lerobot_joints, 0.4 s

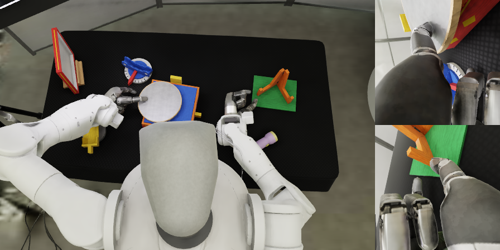R joints 16 -27 49 87 111 34 11, 503 -254 37, 56 -81 -16, -82 -57 -1, 29, tips -43 -77 199, -40 -114 199, -22 -79 98, -2 -81 91, 17 -86 81. L joints 88 -57 -33 94 -12 -20 -16, 472 196 56, 12 -81 -57, 51 55 -67, 92, tips -56 47 196, -57 155 196, -24 80 97, -4 80 92, 15 86 82. Camera -12 -11 1218, 31 1 -95, 3 -100 0
{"right_j1.pos": 16.5, "right_j2.pos": -26.9, "right_j3.pos": 49.2, "right_j4.pos": 87.4, "right_j5.pos": 110.8, "right_j6.pos": 33.6, "right_j7.pos": 10.6, "right_grip.pos": 31, "right_thumb_x.pos": -43.0, "right_thumb_y.pos": -76.8, "right_thumb_z.pos": 198.7, "right_index_x.pos": -40.3, "right_index_y.pos": -113.9, "right_index_z.pos": 198.7, "right_middle_x.pos": -22.3, "right_middle_y.pos": -79.4, "right_middle_z.pos": 97.5, "right_ring_x.pos": -2.2, "right_ring_y.pos": -80.7, "right_ring_z.pos": 90.7, "right_little_x.pos": 16.8, "right_little_y.pos": -86.4, "right_little_z.pos": 81.5, "left_j1.pos": 87.9, "left_j2.pos": -57.2, "left_j3.pos": -32.7, "left_j4.pos": 94.0, "left_j5.pos": -11.7, "left_j6.pos": -19.5, "left_j7.pos": -15.8, "left_grip.pos": 95, "left_thumb_x.pos": -56.1, "left_thumb_y.pos": 46.6, "left_thumb_z.pos": 196.4, "left_index_x.pos": -57.1, "left_index_y.pos": 154.8, "left_index_z.pos": 196.2, "left_middle_x.pos": -24.2, "left_middle_y.pos": 79.9, "left_middle_z.pos": 97.2, "left_ring_x.pos": -4.3, "left_ring_y.pos": 80.0, "left_ring_z.pos": 92.3, "left_little_x.pos": 14.9, "left_little_y.pos": 86.0, "left_little_z.pos": 82.0}

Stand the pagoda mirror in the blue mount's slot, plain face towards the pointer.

{"right_j1.pos": 16.5, "right_j2.pos": -26.9, "right_j3.pos": 49.2, "right_j4.pos": 87.4, "right_j5.pos": 110.8, "right_j6.pos": 33.6, "right_j7.pos": 10.6, "right_grip.pos": 34, "right_thumb_x.pos": -42.9, "right_thumb_y.pos": -77.1, "right_thumb_z.pos": 198.6, "right_index_x.pos": -40.2, "right_index_y.pos": -113.5, "right_index_z.pos": 198.6, "right_middle_x.pos": -22.3, "right_middle_y.pos": -79.4, "right_middle_z.pos": 97.5, "right_ring_x.pos": -2.2, "right_ring_y.pos": -80.7, "right_ring_z.pos": 90.7, "right_little_x.pos": 16.8, "right_little_y.pos": -86.4, "right_little_z.pos": 81.5, "left_j1.pos": 83.5, "left_j2.pos": -64.3, "left_j3.pos": -27.8, "left_j4.pos": 96.4, "left_j5.pos": 7.2, "left_j6.pos": -13.2, "left_j7.pos": -13.3, "left_grip.pos": 67, "left_thumb_x.pos": -51.0, "left_thumb_y.pos": 60.0, "left_thumb_z.pos": 197.9, "left_index_x.pos": -51.5, "left_index_y.pos": 140.7, "left_index_z.pos": 198.3, "left_middle_x.pos": -24.2, "left_middle_y.pos": 79.8, "left_middle_z.pos": 97.3, "left_ring_x.pos": -4.3, "left_ring_y.pos": 80.1, "left_ring_z.pos": 92.3, "left_little_x.pos": 14.9, "left_little_y.pos": 86.0, "left_little_z.pos": 82.0}
